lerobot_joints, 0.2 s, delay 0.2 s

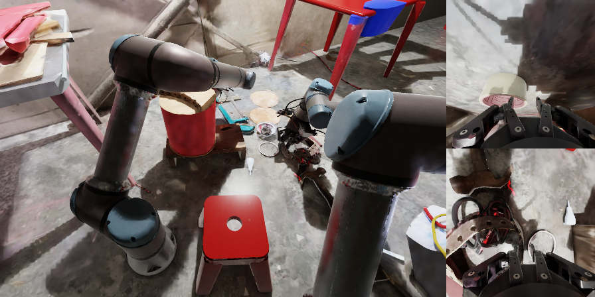R joints 103 -54 86 -119 -76 -12, 606 36 31, -10 22 -97, -43 87 24, 32. L joints 86 -47 74 -74 -68 -157, 555 508 45, -61 43 -67, -57 -82 0, 56. Camera -123 6 733, 62 28 -73, 42 -91 0
{"right_j1.pos": 103.1, "right_j2.pos": -53.7, "right_j3.pos": 86.1, "right_j4.pos": -119.1, "right_j5.pos": -76.2, "right_j6.pos": -12.5, "right_grip.pos": 37, "left_j1.pos": 86.3, "left_j2.pos": -47.0, "left_j3.pos": 74.5, "left_j4.pos": -74.3, "left_j5.pos": -67.8, "left_j6.pos": -156.9, "left_grip.pos": 63}

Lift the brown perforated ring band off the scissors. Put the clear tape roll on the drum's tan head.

{"right_j1.pos": 103.2, "right_j2.pos": -53.5, "right_j3.pos": 86.6, "right_j4.pos": -119.7, "right_j5.pos": -76.1, "right_j6.pos": -12.3, "right_grip.pos": 37, "left_j1.pos": 86.4, "left_j2.pos": -46.9, "left_j3.pos": 75.9, "left_j4.pos": -76.0, "left_j5.pos": -67.5, "left_j6.pos": -156.7, "left_grip.pos": 63}
